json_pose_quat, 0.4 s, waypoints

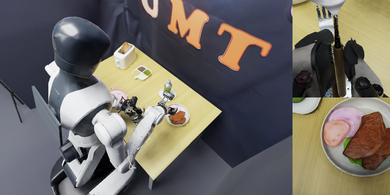R 455 -229 219, 81 16 -57, 18 -98 -2, 120. L 286 -106 144, 52 -75 -40, -82 -57 0, 9. Camera -118 -613 1256, 39 43 -81, 74 -67 0
{"right": {"position": [0.455, -0.229, 0.219], "rotation": [0.051, -0.882, -0.076, -0.462], "gripper": 0.120}, "left": {"position": [0.286, -0.106, 0.144], "rotation": [0.253, 0.741, -0.388, 0.486], "gripper": 0.009}}

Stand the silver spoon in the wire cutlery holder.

{"left": {"position": [0.283, -0.103, 0.123], "rotation": [0.251, 0.743, -0.389, 0.482], "gripper": 0.000}}
